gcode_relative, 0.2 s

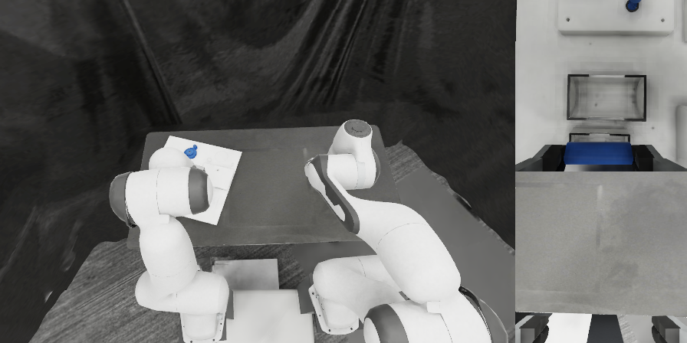R 334 -243 316, 2 1 -100, -1 -100 -1, 78. L 414 283 45, -1 2 -100, 95 -32 -1, 48. Camera -95 38 1197, 47 -3 -88, -7 -100 -1

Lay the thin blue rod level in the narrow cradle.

T2 G91 G1 X0.0 Y0.0 Z0.0 A0.0 B0.0 C0.0 S3.2
